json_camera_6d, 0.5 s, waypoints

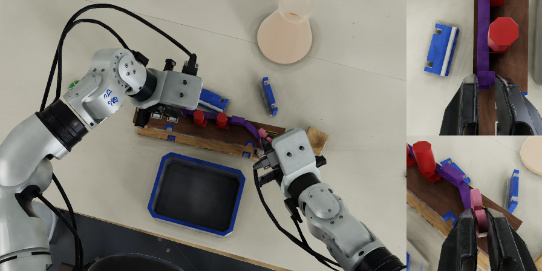R 106 9 838, -39 -63 68, 89 -44 11, 9. L -38 -43 865, 49 33 81, -23 94 -24, 12. Camera 918, 0 -25 -97
{"right": {"position": [0.106, 0.009, 0.838], "rotation": [-0.225, -0.647, -0.729, 0.893, -0.436, 0.111], "gripper": 0.009}, "left": {"position": [-0.038, -0.043, 0.865], "rotation": [0.843, 0.068, -0.533, -0.229, 0.943, -0.241], "gripper": 0.012}}

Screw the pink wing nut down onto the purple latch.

{"right": {"position": [0.101, 0.009, 0.836], "rotation": [-0.081, -0.686, -0.723, 0.986, -0.164, 0.045], "gripper": 0.007}, "left": {"position": [-0.038, -0.038, 0.867], "rotation": [0.844, 0.073, -0.532, -0.246, 0.933, -0.263], "gripper": 0.000}}
